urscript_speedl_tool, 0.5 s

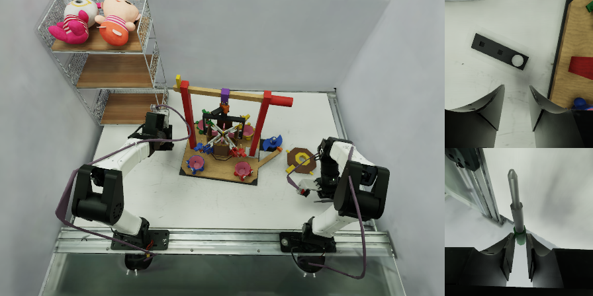R 466 886 307, 23 85 -47, -7 49 87, 16. L -218 870 530, 1 78 63, 100 -1 -1, 38. Camera 953, 2 86 51, 100 -3 0

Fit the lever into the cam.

speedl(in_tool([0.003, 0.002, -0.001, 0.00, 0.00, 0.00]), a=5) # right
rq_move(255) # right
speedl(in_tool([0.000, 0.000, 0.000, 0.00, 0.00, 0.00]), a=5) # left
rq_move(142) # left
